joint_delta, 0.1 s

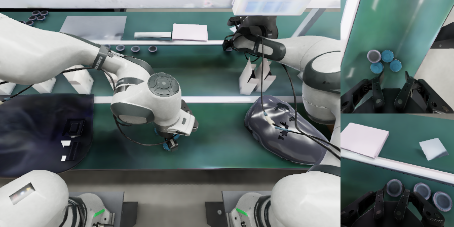R joints -32 83 54 -54 -59 138 -3, 869 -365 27, 40 11 -91, 24 -97 -1, 53. L joints 45 50 -82 -149 70 128 -29, 268 13 74, -4 -1 -100, -91 -42 4, 69. Camera 62 3 704, 46 -1 -89, -1 -100 0

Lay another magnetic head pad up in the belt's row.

R515519499530498513490460 L424486581513550546404501
